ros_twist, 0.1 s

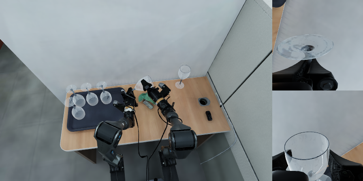R 381 -74 242, 92 40 -5, 15 -46 -88, 75. L 383 26 188, 99 -13 -6, 11 48 87, 7. Camera -173 26 1047, 54 -4 -84, -11 -99 -3

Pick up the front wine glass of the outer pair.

right_twist: {linear: {x: 0.000, y: 0.000, z: 0.000}, angular: {x: 0.00, y: 0.00, z: 0.00}}
right_gripper: {position: 0.067}
left_twist: {linear: {x: 0.000, y: 0.000, z: 0.000}, angular: {x: 0.00, y: 0.00, z: 0.00}}
left_gripper: {position: 0.000}
